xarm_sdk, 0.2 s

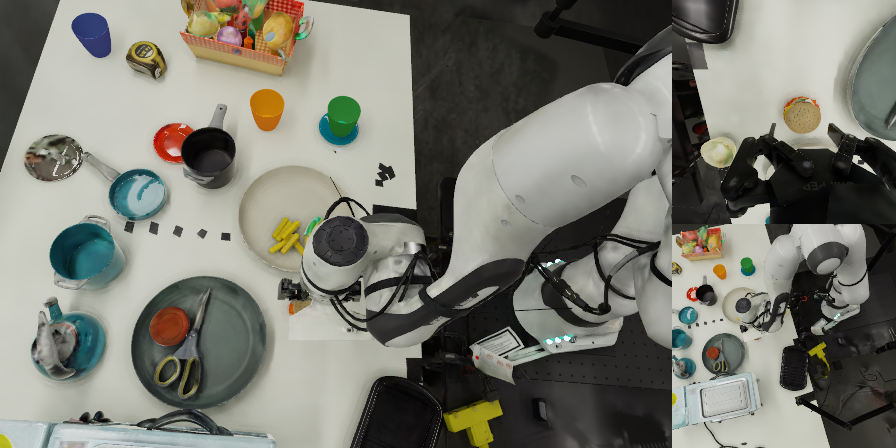R 466 26 75, -1 0 -100, 100 7 -1, 87. Camera 548 233 963, -11 -38 -92, -99 -6 15
arm.set_servo_cartesian([466.3, 26.3, 74.6, -179.2, 0.0, 94.0])
arm.set_gripper_position(850)

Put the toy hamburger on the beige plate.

arm.set_servo_cartesian([474.3, 29.4, 38.6, -179.9, 0.2, 92.5])
